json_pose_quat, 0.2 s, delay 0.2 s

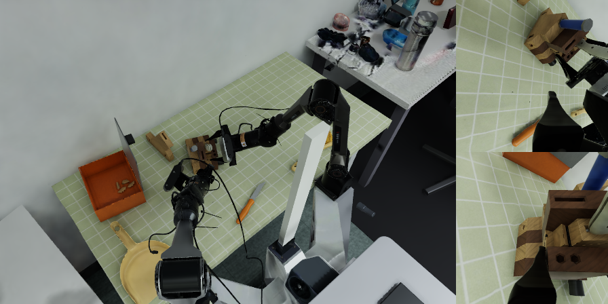R 346 -36 91, 64 56 -52, 75 -33 57, 64. L 220 91 166, 47 -56 -68, 9 -73 67, 36. Camera -321 443 1147, 47 -39 -79, -64 -77 0
{"right": {"position": [0.346, -0.036, 0.091], "rotation": [0.005, 0.652, 0.579, 0.489], "gripper": 0.064}, "left": {"position": [0.220, 0.091, 0.166], "rotation": [0.341, 0.906, 0.131, 0.212], "gripper": 0.036}}

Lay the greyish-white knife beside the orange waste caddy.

{"right": {"gripper": 0.053}, "left": {"position": [0.237, 0.072, 0.197], "rotation": [0.395, 0.878, 0.254, 0.090], "gripper": 0.037}}
